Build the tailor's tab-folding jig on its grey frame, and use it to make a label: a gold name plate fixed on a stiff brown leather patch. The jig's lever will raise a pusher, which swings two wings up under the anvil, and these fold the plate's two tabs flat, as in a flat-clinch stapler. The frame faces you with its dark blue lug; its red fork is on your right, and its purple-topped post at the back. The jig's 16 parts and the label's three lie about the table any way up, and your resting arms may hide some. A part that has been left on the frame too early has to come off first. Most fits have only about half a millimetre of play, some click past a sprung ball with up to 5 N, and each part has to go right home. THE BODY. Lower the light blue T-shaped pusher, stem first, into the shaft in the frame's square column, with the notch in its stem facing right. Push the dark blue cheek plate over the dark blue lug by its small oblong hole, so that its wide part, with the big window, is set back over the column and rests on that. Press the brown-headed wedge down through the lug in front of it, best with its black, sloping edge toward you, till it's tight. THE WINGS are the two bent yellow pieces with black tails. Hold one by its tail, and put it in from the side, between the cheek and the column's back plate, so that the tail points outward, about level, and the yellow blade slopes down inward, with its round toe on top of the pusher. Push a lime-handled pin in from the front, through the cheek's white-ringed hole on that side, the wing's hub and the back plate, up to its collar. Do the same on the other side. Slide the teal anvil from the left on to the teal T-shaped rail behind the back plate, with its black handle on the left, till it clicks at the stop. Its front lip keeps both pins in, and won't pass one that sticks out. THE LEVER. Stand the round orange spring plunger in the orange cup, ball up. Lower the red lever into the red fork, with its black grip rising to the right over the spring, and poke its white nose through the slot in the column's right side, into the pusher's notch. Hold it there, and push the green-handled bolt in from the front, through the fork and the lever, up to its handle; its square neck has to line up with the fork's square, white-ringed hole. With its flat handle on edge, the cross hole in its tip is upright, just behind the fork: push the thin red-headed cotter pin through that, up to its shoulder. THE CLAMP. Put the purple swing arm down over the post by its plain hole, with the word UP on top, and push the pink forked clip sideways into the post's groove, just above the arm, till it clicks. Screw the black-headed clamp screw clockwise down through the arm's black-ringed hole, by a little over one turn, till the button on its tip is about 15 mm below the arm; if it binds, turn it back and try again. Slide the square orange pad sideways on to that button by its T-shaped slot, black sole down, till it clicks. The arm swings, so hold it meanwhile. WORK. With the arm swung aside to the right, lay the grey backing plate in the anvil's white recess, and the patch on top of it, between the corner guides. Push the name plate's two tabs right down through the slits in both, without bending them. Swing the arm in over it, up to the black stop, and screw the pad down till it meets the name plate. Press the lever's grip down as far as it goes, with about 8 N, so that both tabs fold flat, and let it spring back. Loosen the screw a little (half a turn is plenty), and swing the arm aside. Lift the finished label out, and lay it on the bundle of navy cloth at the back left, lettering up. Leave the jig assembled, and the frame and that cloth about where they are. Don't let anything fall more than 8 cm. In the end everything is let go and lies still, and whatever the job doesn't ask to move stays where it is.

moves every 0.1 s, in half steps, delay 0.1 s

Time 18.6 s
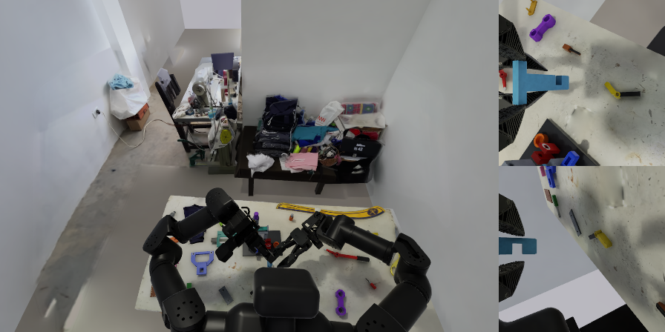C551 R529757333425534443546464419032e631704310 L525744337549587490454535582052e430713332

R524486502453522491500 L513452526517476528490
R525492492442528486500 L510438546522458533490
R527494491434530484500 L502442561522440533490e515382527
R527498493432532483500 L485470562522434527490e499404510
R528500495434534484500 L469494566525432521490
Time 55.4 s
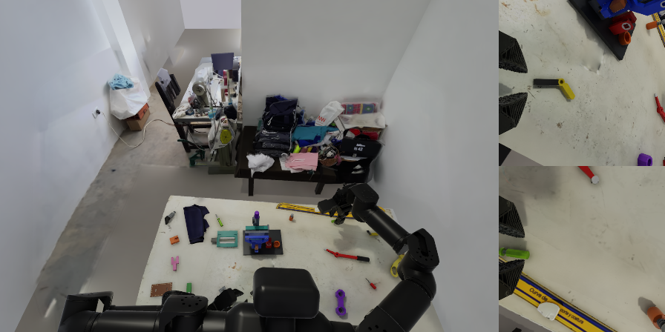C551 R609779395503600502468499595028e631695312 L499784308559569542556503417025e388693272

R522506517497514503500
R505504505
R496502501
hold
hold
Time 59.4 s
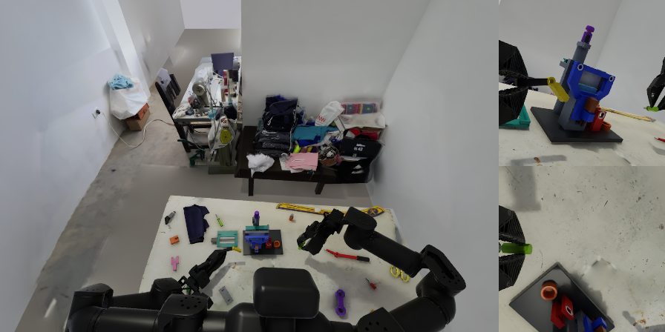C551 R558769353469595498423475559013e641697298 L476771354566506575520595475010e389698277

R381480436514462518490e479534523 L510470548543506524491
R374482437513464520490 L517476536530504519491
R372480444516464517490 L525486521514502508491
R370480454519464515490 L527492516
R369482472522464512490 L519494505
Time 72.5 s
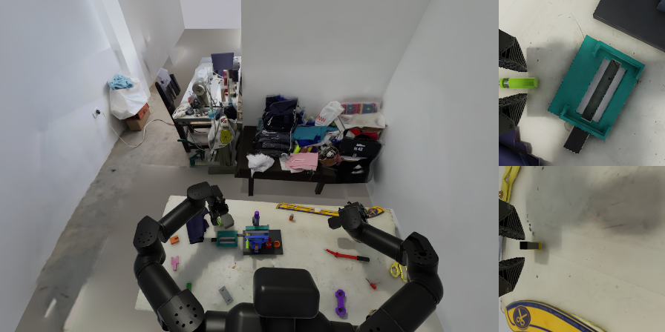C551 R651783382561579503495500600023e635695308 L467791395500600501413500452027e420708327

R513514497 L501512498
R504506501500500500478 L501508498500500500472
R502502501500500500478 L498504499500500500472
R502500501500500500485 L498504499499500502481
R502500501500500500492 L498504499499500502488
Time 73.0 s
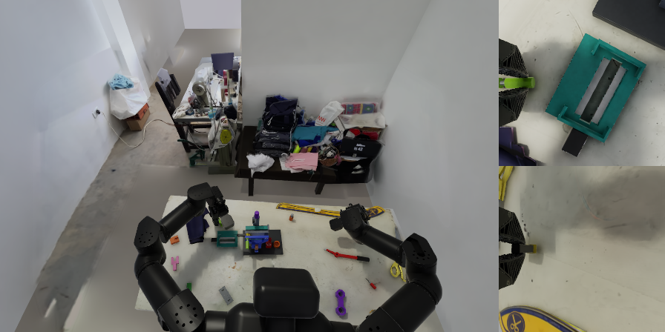C551 R653786381561579503496500600010e635697308 L467792395500600501413500452012e420708327

R502500501500500500492 L498504499500500500488
R502500501500500500492 L498504499500500500488
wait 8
R492470500501500504491 L501472496
R484440500501500511491 L502440494502502499490
R446420502507502535491 L522404479512506495490
R410418496509504558491 L535388462518508495490
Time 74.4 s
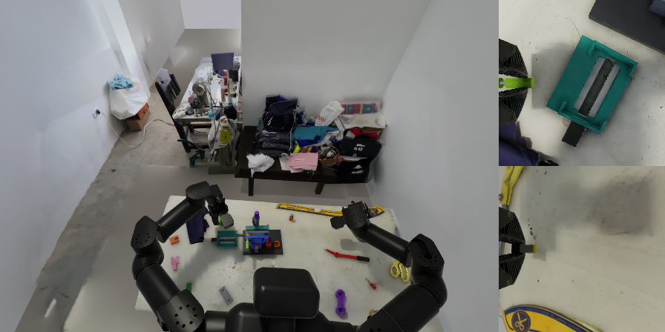C551 R649780380554584502496501600010e637694305 L467785393500600501412500452012e418706326

R392424491508504569491 L553388442514514494490
R389436488508502571491 L559394435512516495490
R389452482503498571491 L565404429510518494490
R390464476501496573491 L569412421506518491490
R393480473496498574491e514522462 L575426417505520489490
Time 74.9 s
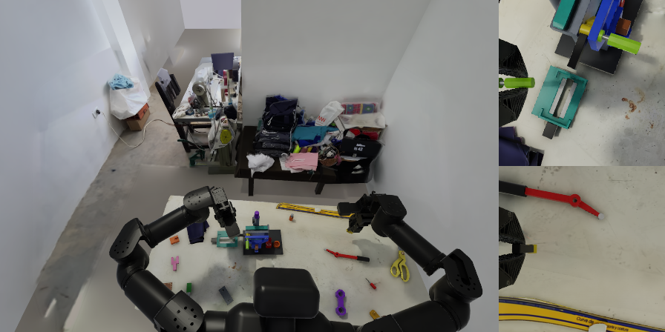C551 R618765376491600504497496600010e645689292 L481760377506599511407509463012e409699320

R394490471495498573491e510530472 L578436413503520488490
R389504467495498573491 L580452406501522488490
R387510465493498573491 L584464405500524484490
R385514466491498570491 L591488403501526480490
R378518469491498570491 L590508404502524478490
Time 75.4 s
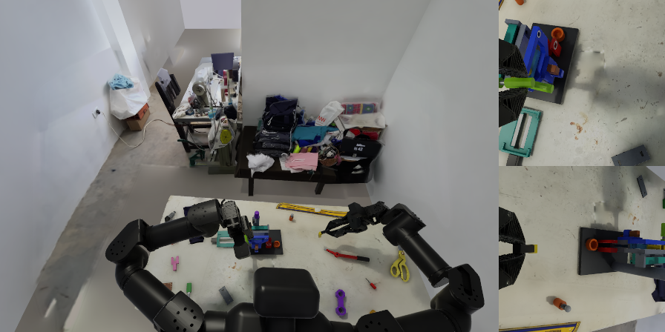C551 R586761369429570500496496600010e646696287 L502748354521597509404522481012e408698319

R372524469491498570491 L587538416499524473490
R372530469491498570491e460606524 L581558431498524468490
R376534474492498566491e443624528 L551562474495518472490
R380538477491498564491 L526556511494512478490
R404534486493498548491 L505534536495502488490
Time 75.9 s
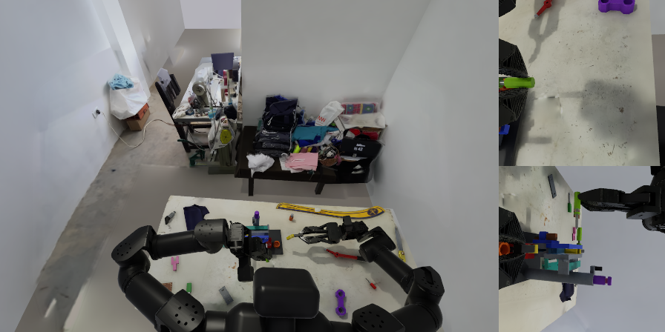C551 R555763365401514498497497600010e638717293 L523757340547588503412547500012e409705318

R426528496496498536491 L496514528e506516502
R453510506499498518491 L500500516e506512502
R461508506 L501500504
R482498505
R493498502
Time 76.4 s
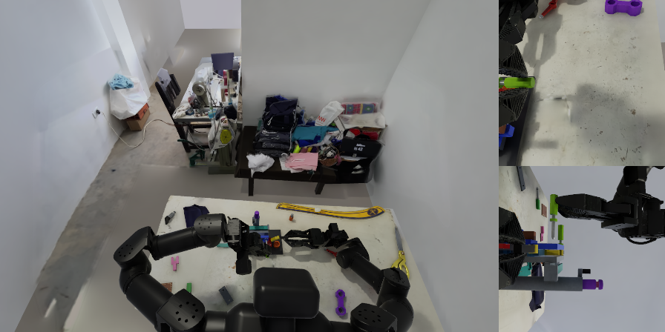C551 R541767365400493497497499600010e625732298 L523761345550587501413550499012e409708317

hold
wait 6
R496502501502502501491
R492504500504504501491
R492506500504506501491
R492504500
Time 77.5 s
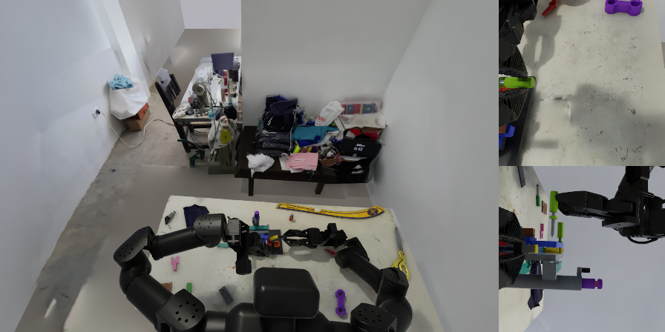C551 R539767365400493498498496600010e624733298 L523760345550587501413550499012e409708317

R491502502
R490500506
R490500508
R492496506
R493492504
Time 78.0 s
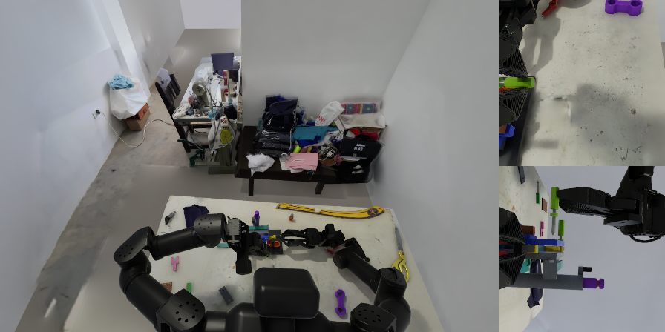C551 R537768366400492499499496600010e623734298 L523760345550587501413550499012e409708317

R493490504
R493488504
R495490503
R495488503
R495488503
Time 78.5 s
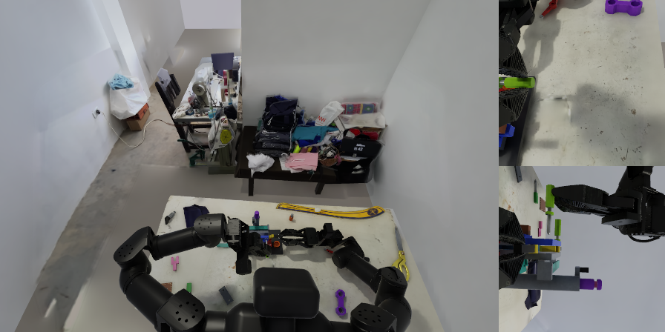C551 R535766366400492499499496600010e624733298 L523760345550587501413550499012e409708317

R495488503
R495488503
R493488502
R493488502
R495488503
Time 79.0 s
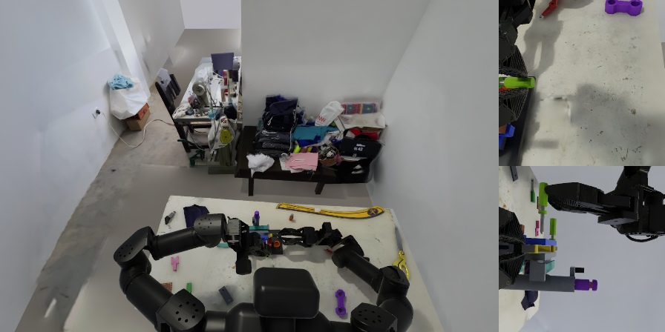C551 R533764366400492499499496600010e625732298 L523760345550587501413550499013e409708317

R495488503
R495490503
R494490500
R491492502
R491496502
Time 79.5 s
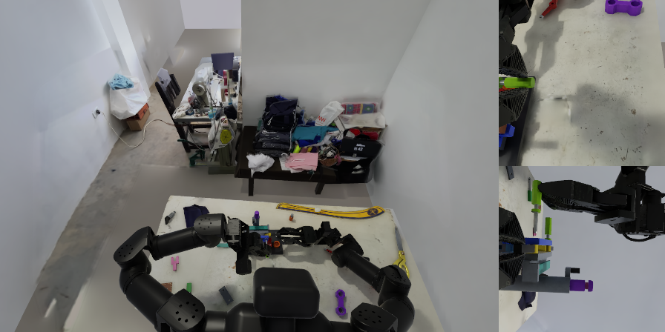C551 R531762365400493499499496600010e625731298 L523760345550587501413550499013e409708317

R489498501
R487498503
R485498502
R489498501
R496496501
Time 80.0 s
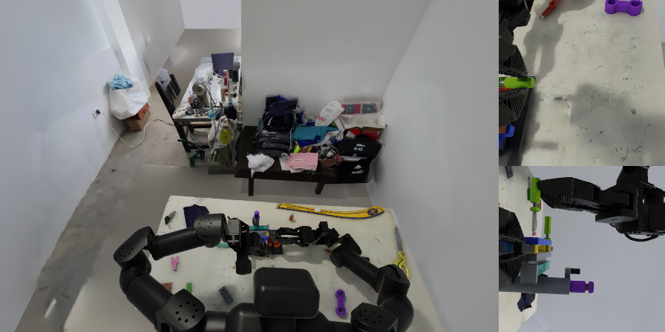C551 R529762365400493499499496600010e625731299 L523760345550587501413550499013e409708317

R498496501
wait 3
L501498504
L501496511498498499490
L502496509
L501498511
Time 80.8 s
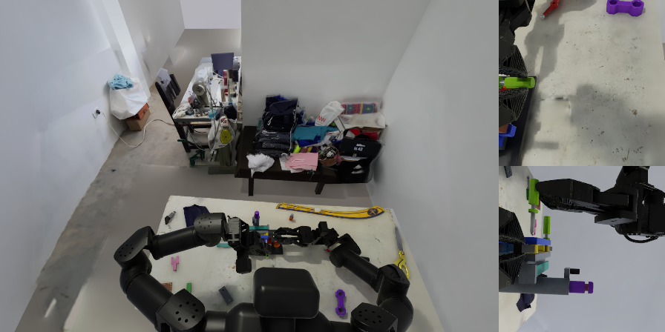C551 R528762365400492499499496600010e625731299 L522760346550587501413550498013e409708318

L501498511
L500496515
L500496515
L499498518
L500498523
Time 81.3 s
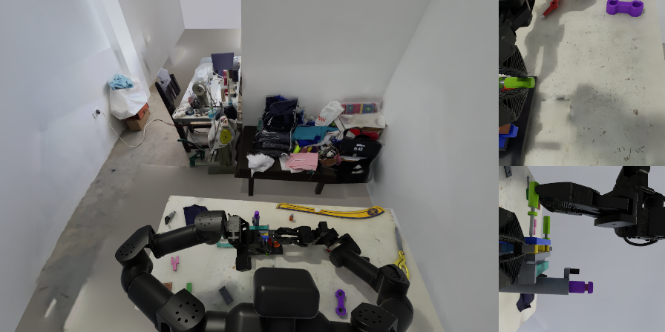C551 R528762365400492499499496600010e625731299 L523761347550587499413550499013e410708318

L498496529
L498496531
L500500500500500500490
L500500500
L499498504
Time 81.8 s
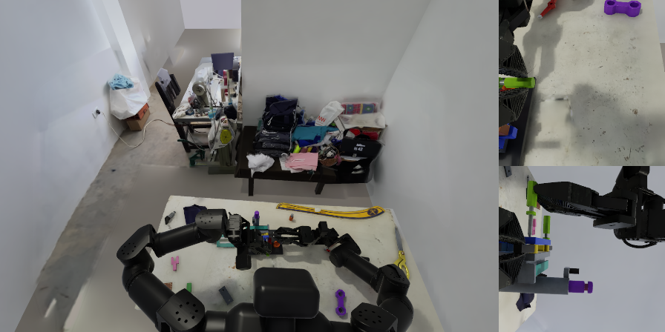C551 R528762366400492499499496600010e625731299 L523761347550587498413550500012e411708319

L500498506
L500498506
L499498498
L500496492
L500498492
L500498492500496500490
L499496489
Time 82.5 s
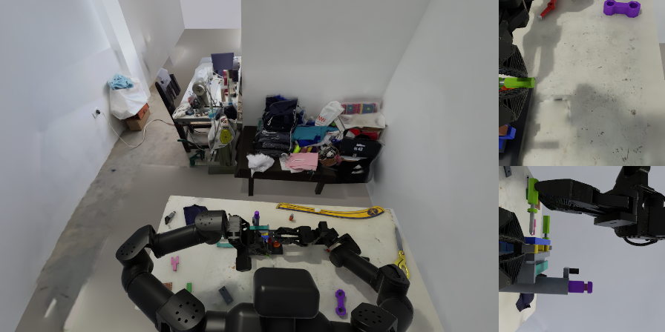C551 R528762366400492499499496600010e625731299 L523760346550587499413550499012e410708319

L499496487
L500498500
L499500510
L499500512
L500498506
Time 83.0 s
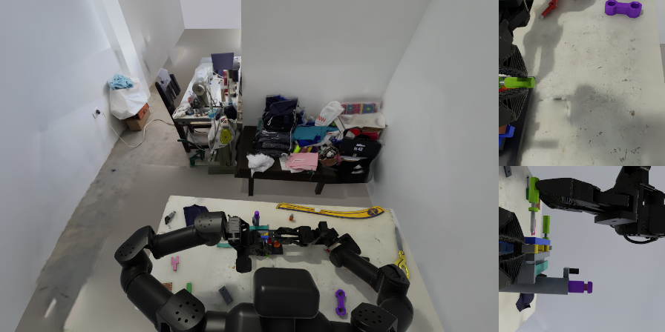C551 R528762366400492499499496600010e625731299 L523760345550587499413550498013e410708318

L501496502
L502496501
hold
hold
hold
